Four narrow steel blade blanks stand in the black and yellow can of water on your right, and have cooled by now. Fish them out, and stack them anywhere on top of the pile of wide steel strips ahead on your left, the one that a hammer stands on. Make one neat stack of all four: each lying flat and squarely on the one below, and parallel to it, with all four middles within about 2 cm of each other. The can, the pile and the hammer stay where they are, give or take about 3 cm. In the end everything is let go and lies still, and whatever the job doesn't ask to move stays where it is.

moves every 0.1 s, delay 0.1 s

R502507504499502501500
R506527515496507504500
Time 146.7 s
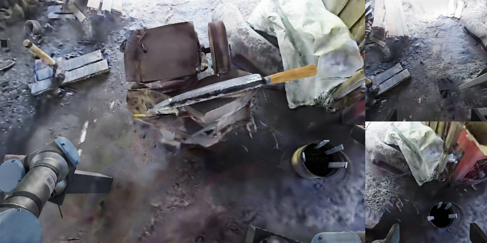C573 R589652282516589543594499466088 L345646359516587547595500468087

R514557528491515508500
R522591538486524512500
R531622541482532515500
R526603531485527513500
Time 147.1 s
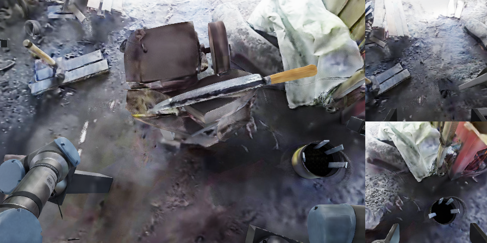C573 R592663288515592536590502457088 L345646359516587547595500468087

R530616523483530513500
R531620513483531513500
R530619505484530513500
R525602499486526511500
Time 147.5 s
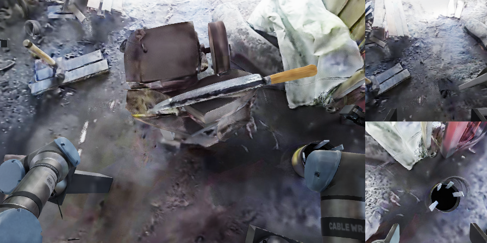C573 R599691295511598519576504435088 L345646359516587547595500468087

R517571497491518507500
R510544496494511504500
R505523497497506502500
R502511499499503501500
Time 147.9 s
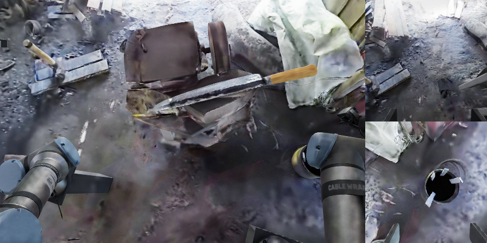C573 R603710295506599509564502423088 L345646359516587547595500468087

R501505499
R501503500
hold
hold
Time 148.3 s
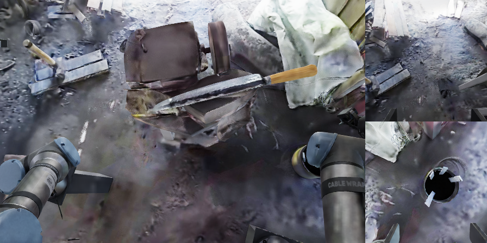C573 R604712294506600508562502422088 L345646359516587547595500468087

hold
R501503503499501500500
R505514509498504501500
R511532519497508502500
R518555530496514504500
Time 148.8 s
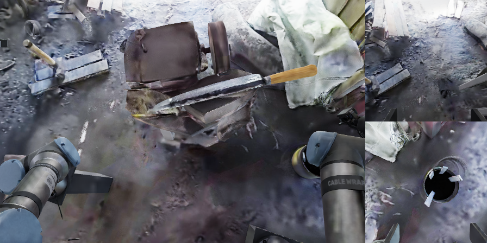C573 R604714295506600507561502421088 L345646359516587547595500468087

R525579537494519505500
R530604539493524506500
R533625537491527506500
R526602527493521505500
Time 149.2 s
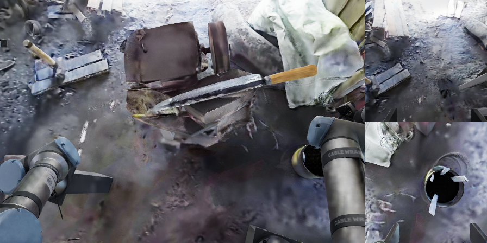C573 R610731303502600502549500413088 L345646359516587547595500468087

R526612520492522505500
R524619511492523504500
R523628504492524504500
R518602500494519503500
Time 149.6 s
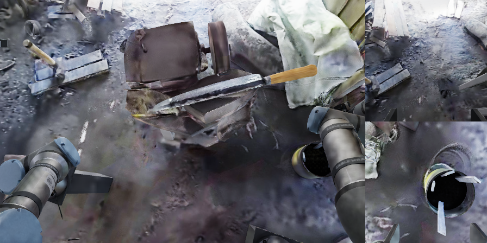C573 R616759309498600495531496405088 L345646359516587547595500468087

R515598495494518503500
R511585491495515503500
R508569492496512502500
R505549493497508502500
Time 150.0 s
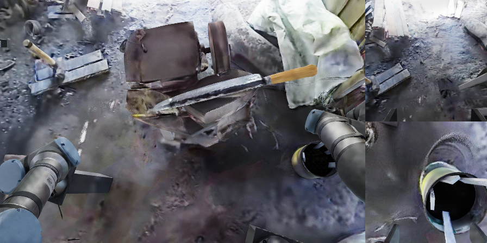C573 R620784308494599490516491402088 L345646359516587547595500468087

R503529496498505501500
R502515498
R501507500
R501503501
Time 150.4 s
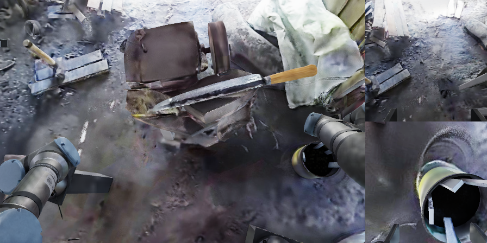C573 R621793306492599488511489401088 L345646359516587547595500468087

hold
hold
hold
hold
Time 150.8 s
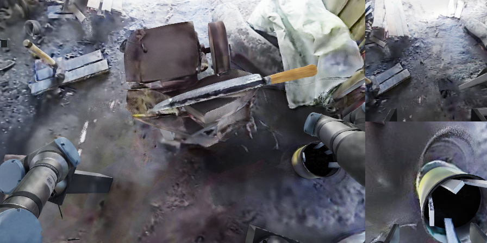C573 R621794306492599488510489401088 L345646359516587547595500468087

hold
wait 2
R499505499500500500460 L500500500500503499460
R498511498500500500460 L500500500501507498460
R497517497500500501460 L501500500501510497460
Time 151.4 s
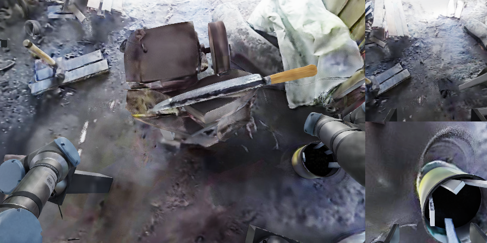C573 R621794306492599488510489401088 L345646359516587547594500467087

R496522497 L501499500501513497490
R496520497499500501470 L500499500501511497469
R497520497499500501486 L500499500501512497485
R497519497500500500495 L500499500501511497495
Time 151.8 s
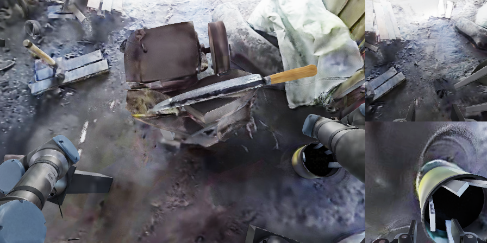C573 R621798306491599488510489401048 L345646359523586545591498459047

R498519498500500500495 L500499500501512497495
R498519498 L500499500501511497500
R498518498 L500499501501511497500
R498515498 L500499501501509498500
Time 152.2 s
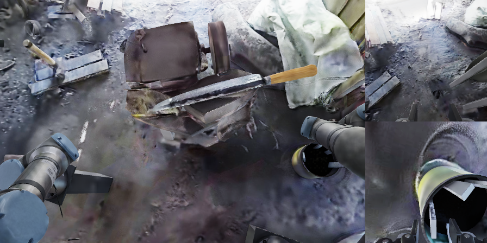C573 R620802305491599488510489401042 L345646359529585544587496450042

R498513498 L501499500501514497500
R499512499 L501499500501519495500
R499509499500500500460 L501499500502524494500
R499507500500500500460 L501499500502527493500
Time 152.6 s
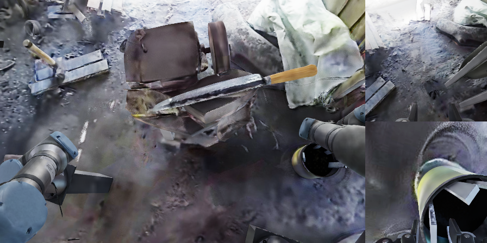C573 R620806305491599488510489401042 L346646359536584540580494441042

R500504500500500500460 L501499500503529492500
R500501501 L501498499503530492500
R500499501500500500473 L501498499503531492500
R500497501500500500489 L501498499503531492500
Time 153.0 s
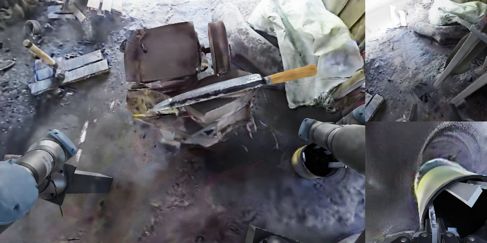C573 R620807304491599488510489401010 L346646359550581531563491423042

R500496501500500500492 L500498499502531492500
R500495501500500500492 L500499499502531492500
R501493501500500500492 L500499499502525493500
R501493501 L500499499502519495500
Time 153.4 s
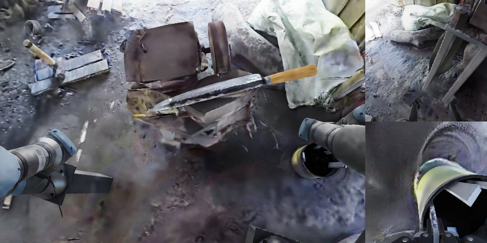C573 R620806304491599487510488401008 L346646359561577518541489409042

R500492500 L500499500501513496500
R500493500 L500499500501509497500
R500493500 L500499500500507498500
R500494499 L500500500500505499500
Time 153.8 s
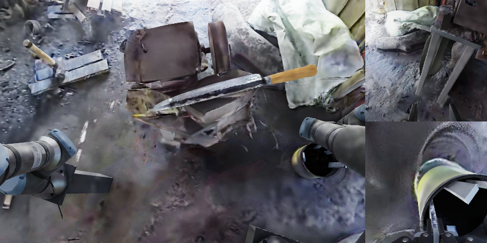C573 R620805305491599487510488401008 L346646358566574511528489405042

R500494499 L500500500500504499500
R500494499 L500500500500504499500
R500495499 L500500500501504499500
R501495499 L500500500501504499500
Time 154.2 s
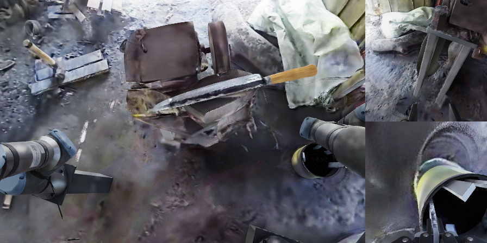C573 R620803304491599487510488401008 L346646358567574508525488404042

R501495499 L500500500501504499500
R501495499 L500500500500503499500
R500495499 L500500500500503499500
R500495499
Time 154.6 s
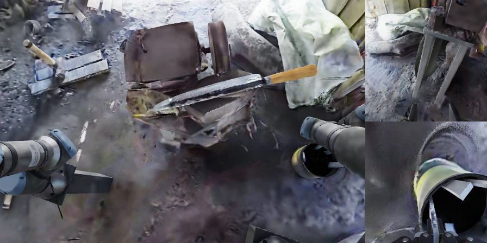C573 R620802304491599487510488401008 L346646358568573506521489403042

R500495499 L500500500500503500500
R500495499 L500500500
R500496500
R500497500
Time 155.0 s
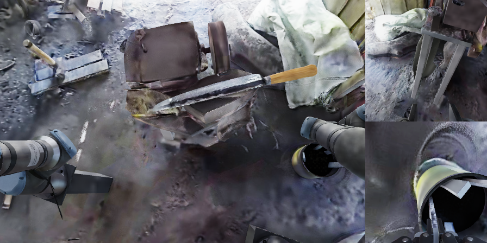C573 R620801304491599487510488401008 L346646358569573505518489402042

hold
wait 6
R498495500
R492481499500501497492
R483460496500501495492
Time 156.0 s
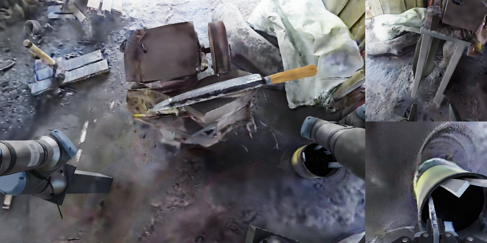C573 R620800304491599488510488401008 L346646358568573504518489402042

R472437492500502492492
R462416484500502489492
R454402475500503486492
R450396464501503484492
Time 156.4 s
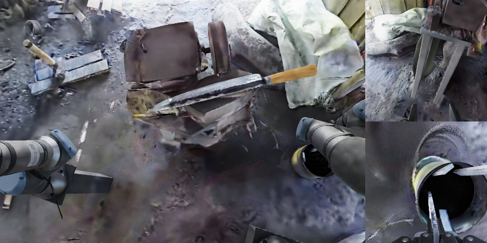C573 R614787302497599487508488401008 L346646358569573504518489402042

R449398453502503483492
R453407445504504483492
R459420440505504484492
R466436442506503486492
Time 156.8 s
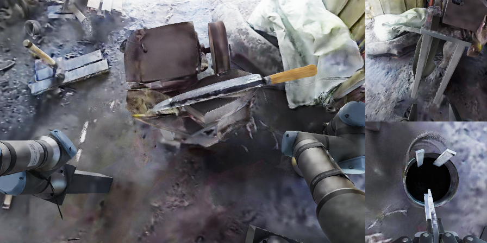C573 R602762293510599489504488401008 L346646358569573504518489402042

R475452448505503488492
R483467460504502491492
R490480473503501494492
R494490484502501497492
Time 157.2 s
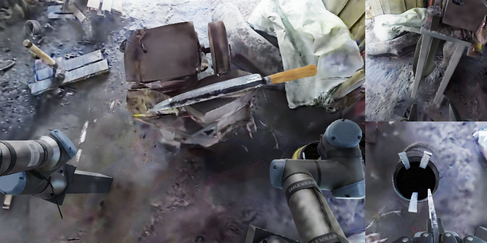C573 R595748279521597493500493400008 L346646358569573504518489402042

R497495492
R499498496
hold
hold
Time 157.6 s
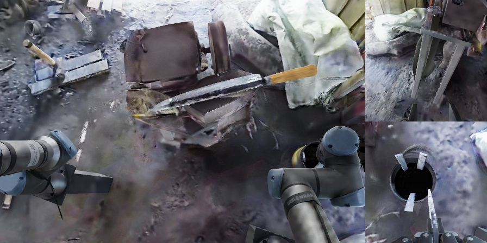C573 R594747277522597494500494400008 L346646358569573504518489402042

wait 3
R495502502
R482507505499498501492
R461515508499495503492
R436524510498492505492
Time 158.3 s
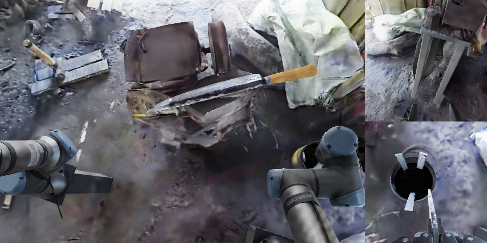C573 R592748278522597494501493400008 L346646358569573504518489402042

R412532508497489506492
R391539501496486507492
R376543490495484508492
R401534488495487506492
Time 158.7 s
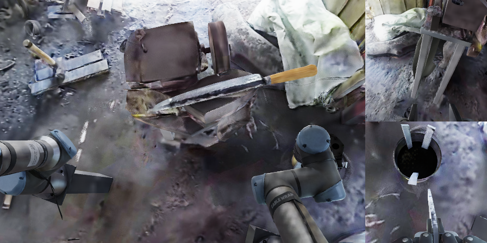C573 R574754280518598493509492401008 L346646358569573504518489402042

R398535476494486506492
R398535463493486505492
R394536449491484504492
R397536437490483503492
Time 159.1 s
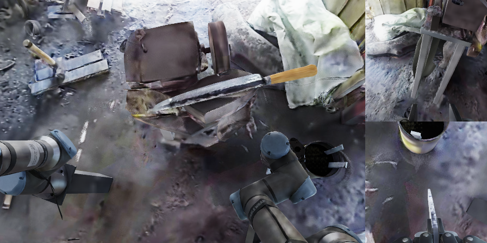C573 R544764274514599490523487404008 L346646358569573504518489402042

R407533428490484502492
R422529426490485501492
R438524429491486500492
R455518439492489499492
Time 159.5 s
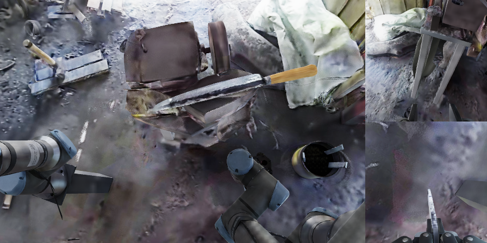C573 R524771260514598484534481408008 L346646358569573504518489402042

R470513453494491499492
R482508469496495499492
R490505482498497499492
R495502491
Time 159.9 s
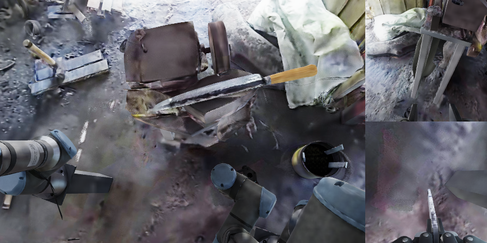C573 R516775247516597480541476412008 L346646358569573504518489402042

R497501496
R499501498
hold
hold
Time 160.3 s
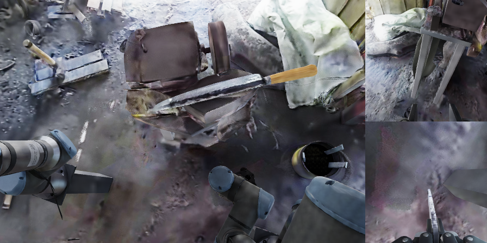C573 R515775246516597480542475413008 L346646358569573504518489402042

R492501505501499502492
R470503520504496505492
R436505542510492510492
R396509567516487516492
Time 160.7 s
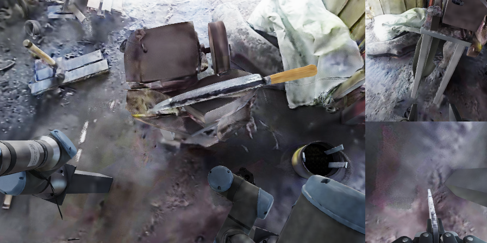C573 R512776247515597481543476413008 L346646358569573504518489402042

R408507559514489514492
R380509573519486518492
R408507555514489514492
R379509568519486518492
